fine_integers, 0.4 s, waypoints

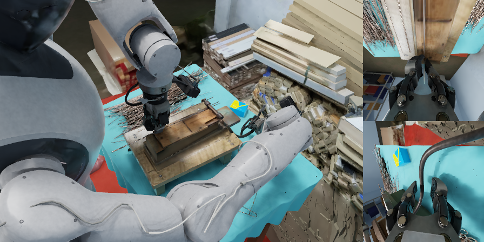R 572 30 33, 11 65 -75, 31 -74 -60, 34. L 260 29 168, -2 1 -100, 21 -98 -1, 3. Camera 128 -512 791, 23 64 -73, 94 -34 0
57170,2970,3294,-24154,-3334,-2786,3371,25955,2895,16790,-31125,-3338,285,264

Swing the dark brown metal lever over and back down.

56540,-1437,7996,-24149,-3169,-2753,3652,30164,-4248,18803,-32855,-3112,-236,0
